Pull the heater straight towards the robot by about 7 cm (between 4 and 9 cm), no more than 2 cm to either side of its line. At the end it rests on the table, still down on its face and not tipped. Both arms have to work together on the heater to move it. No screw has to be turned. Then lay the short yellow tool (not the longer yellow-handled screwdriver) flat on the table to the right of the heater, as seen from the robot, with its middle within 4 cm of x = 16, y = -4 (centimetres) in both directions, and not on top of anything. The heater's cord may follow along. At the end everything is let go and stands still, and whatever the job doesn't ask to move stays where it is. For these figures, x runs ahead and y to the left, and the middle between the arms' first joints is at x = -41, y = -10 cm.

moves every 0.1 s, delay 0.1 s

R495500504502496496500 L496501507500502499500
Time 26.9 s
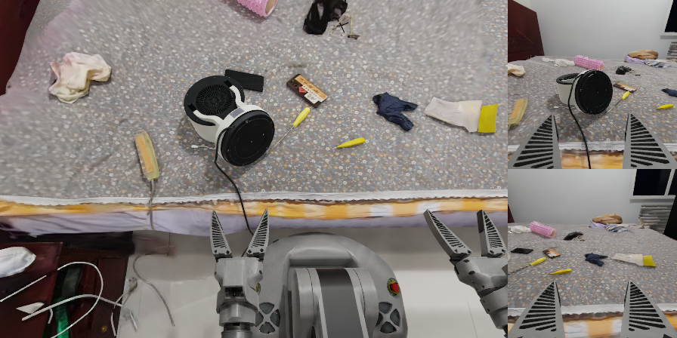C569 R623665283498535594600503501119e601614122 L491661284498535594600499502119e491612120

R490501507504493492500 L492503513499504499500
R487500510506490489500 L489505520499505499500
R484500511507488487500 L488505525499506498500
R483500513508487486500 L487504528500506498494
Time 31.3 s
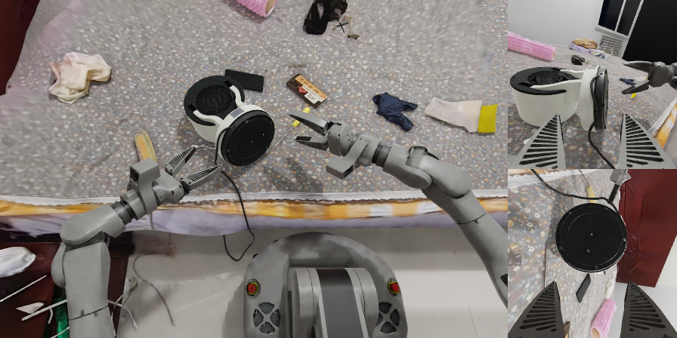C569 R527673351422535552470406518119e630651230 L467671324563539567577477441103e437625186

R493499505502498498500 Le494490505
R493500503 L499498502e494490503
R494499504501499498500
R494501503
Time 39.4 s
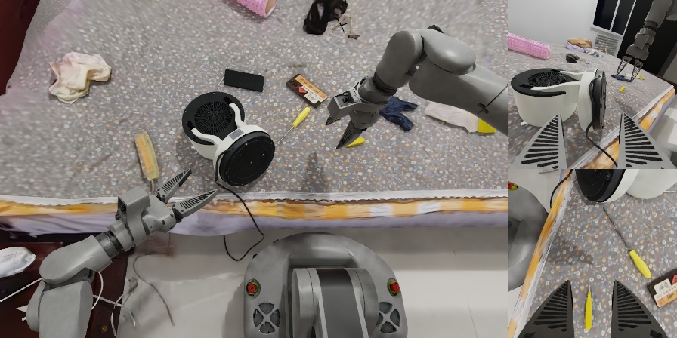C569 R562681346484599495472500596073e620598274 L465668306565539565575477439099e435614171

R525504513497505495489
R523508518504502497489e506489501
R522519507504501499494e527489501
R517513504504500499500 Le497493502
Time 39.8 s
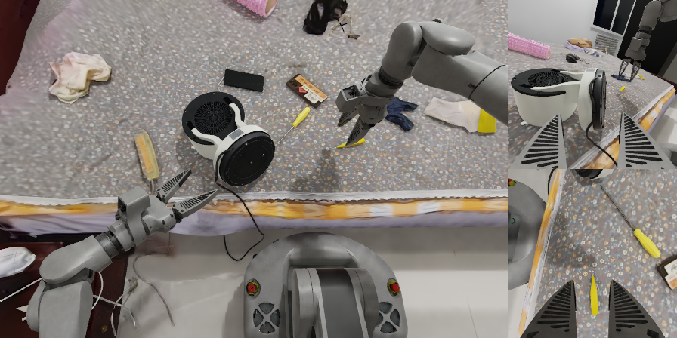C569 R572686349489599492478506597062e614591276 L465669306565539565575477439099e434613171

R516512502503501500488 Le497492502
R516513502503501500488
R516513501502501499495
R513511501502501499500
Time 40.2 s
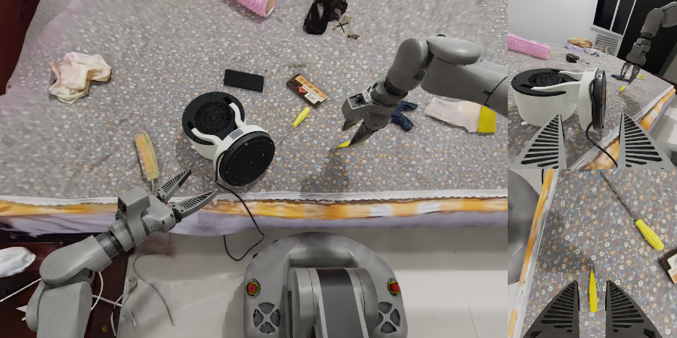C569 R576692349488599496478502598049e622589275 L465669306565539565575477439099e434612171

R511509502
R511508501502500499500
R509507501e508496499
R509506501
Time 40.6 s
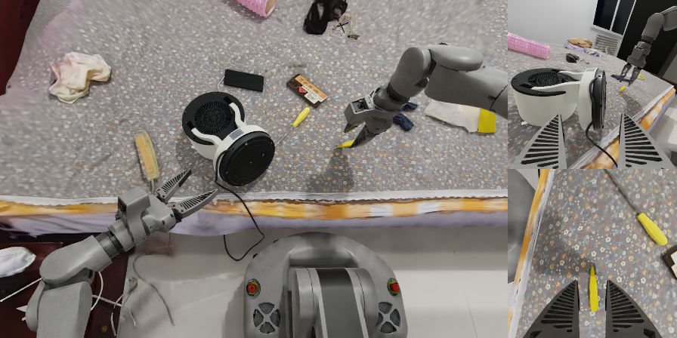C569 R579695349488599498479500598049e626589275 L465669306565539565575477439099e434611171

R506503503502500500500
R506504502 Le497494502
R508505501 Le497493502
R506503501
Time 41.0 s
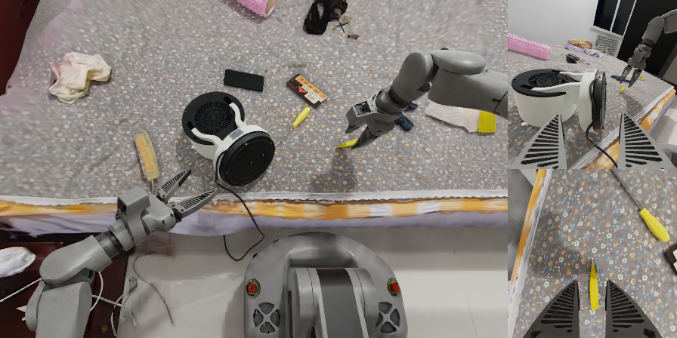C569 R580697349488599499478498598049e628588275 L465668306565539565576477439099e433610172

R504502501
R504502500
R504502500
R504502500
R504502501
R502501501
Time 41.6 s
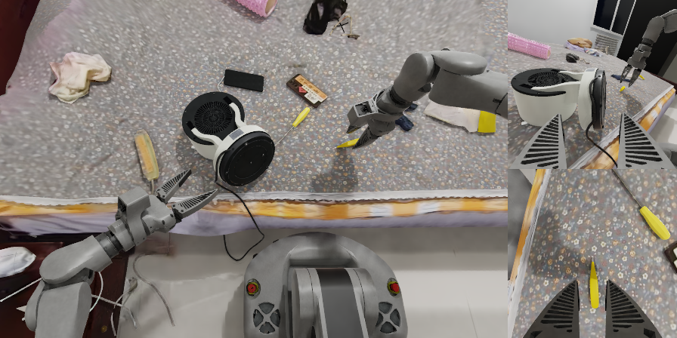C569 R581697350488599500479498598049e628588274 L465669306565539565575477439099e433610172

hold
hold
hold
R507506503500497500500
R513511507500494500500
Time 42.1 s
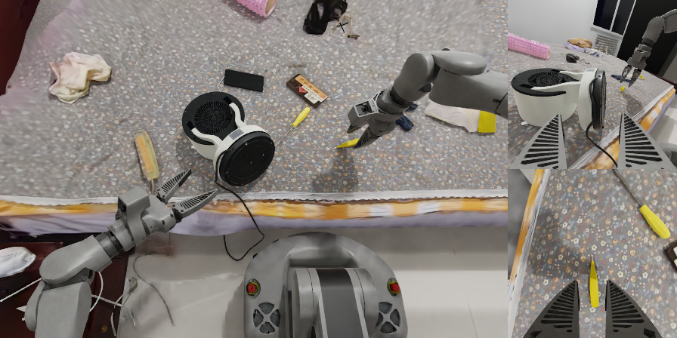C569 R582697350488599500478498598049e628589274 L465669306565539565575477439099e433610172

R509514504500496500500
R501515500
R498516499500499500491
R498517500500499499491
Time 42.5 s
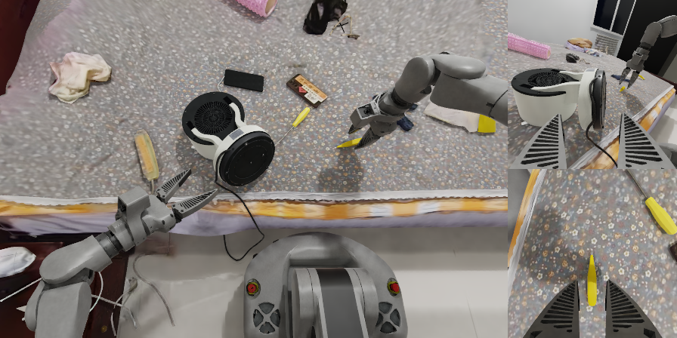C569 R585702352488599499474497597047e627593274 L465669306565539565575477439099e433610172

R498514500500500499489
R498510499500500500495
R499506500500500500492
R499504500500500500495
